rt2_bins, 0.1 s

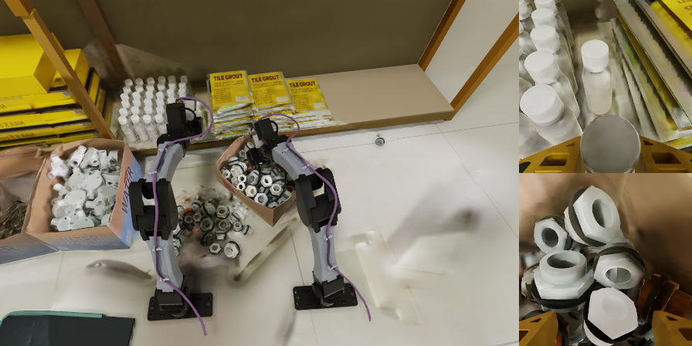R 508 -54 104, 50 19 -84, 36 -93 0, 57. L 609 191 213, 87 -11 -48, -13 -99 0, 26. Camera -152 -10 968, 56 -4 -83, -6 -100 0

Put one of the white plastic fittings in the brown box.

0 127 128 137 128 128 128 97 128 128 128 128 128 128 255
